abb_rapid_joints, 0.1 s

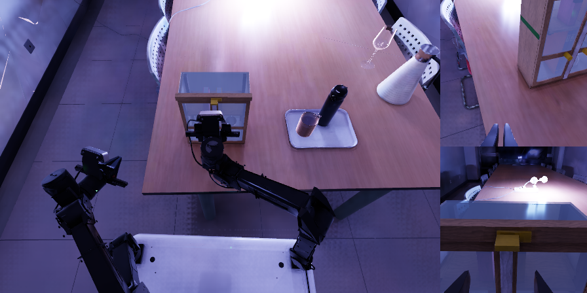R joints 55 99 76 26 55 -2, 398 12 321, 100 1 0, 1 -100 -1, 47. L joints 37 40 56 -46 51 26, 238 308 294, 89 -30 -34, -32 -95 -1, 4. Camera -100 -38 962, 51 3 -86, 3 -100 -2
T_ROB_R: MoveAbsJ [54.9,98.8,76.0,26.1,54.6,-2.3], vmax, fine, tool0;
T_ROB_R: g_MoveTo 46.6;
T_ROB_L: MoveAbsJ [37.4,40.2,55.7,-46.1,51.5,26.4], vmax, fine, tool0;
T_ROB_L: g_MoveTo 4.0;

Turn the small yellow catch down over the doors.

T_ROB_R: MoveAbsJ [53.2,100.3,78.1,25.5,52.9,-2.1], vmax, fine, tool0;
T_ROB_R: g_MoveTo 47.1;
T_ROB_L: g_MoveTo 4.2;
